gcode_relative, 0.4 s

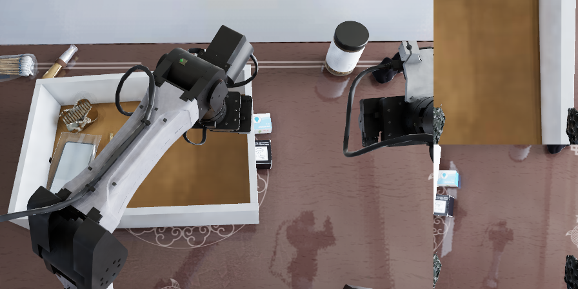R 275 -272 319, 49 -1 -87, 2 -100 3, 94. L 356 3 196, 28 -8 -96, -12 -99 4, 94. Camera -4 -1 860, 42 0 -91, -5 -100 -2

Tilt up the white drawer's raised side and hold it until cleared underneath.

T2 G91 G1 X-14.8 Y-45.3 Z-20.4 A0.4 B0.0 C-0.6 S94.0
